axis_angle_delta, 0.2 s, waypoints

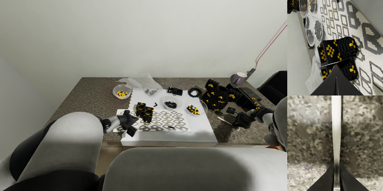R 418 -574 17, 11 9 -99, 72 -70 1, 7. L 408 107 117, 41 -75 -52, -38 39 -84, 0. Base. Camera 66 61 671, 70 1 -71, 0 -100 -1

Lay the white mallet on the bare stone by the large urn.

right position: 0.0 0.0 0.0; rotation: -0.52 0.61 0.60 0.1; gripper: 0.0
left position: 0.0 0.1 0.0
